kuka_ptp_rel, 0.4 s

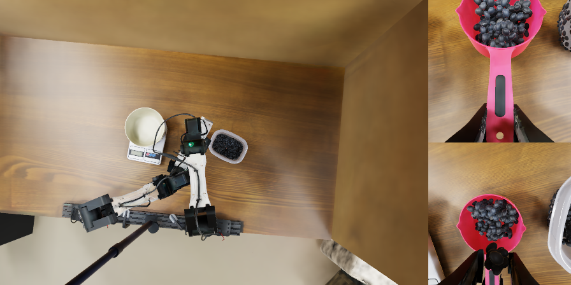R joints 13 103 78 -54 0 32, 368 -166 105, 21 5 -98, -31 -94 -11, 20. L joints -62 117 69 -12 -29 -38, 286 -124 39, 64 -17 -75, -28 -96 -2, 20. Camera 271 -250 1342, 7 1 -100, 10 -99 0

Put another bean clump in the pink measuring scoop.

R: PTP_REL {A1 0.16, A2 6.93, A3 1.75, A4 -0.08, A5 -0.23, A6 -0.11}
R: GRIP(27.0)
L: GRIP(0.0)
